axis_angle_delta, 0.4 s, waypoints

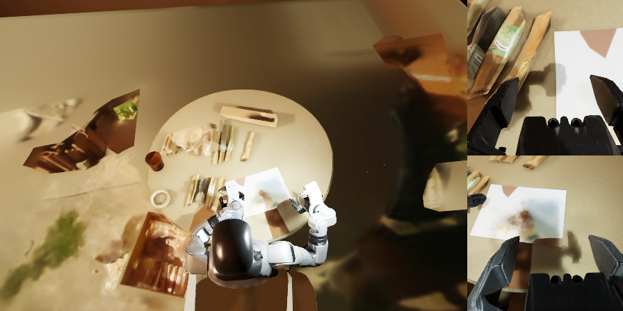R 245 -282 199, 74 30 -60, 36 -93 -3, 84. L 329 15 56, 70 17 -69, 22 -97 -1, 84. Camera -131 2 1184, 52 -1 -85, -7 -100 -2

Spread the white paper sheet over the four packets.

right position: 0.0 0.0 0.0
left position: 0.2 -0.5 -2.0; rotation: -0.10 -0.47 0.87 0.5; gripper: 4.6
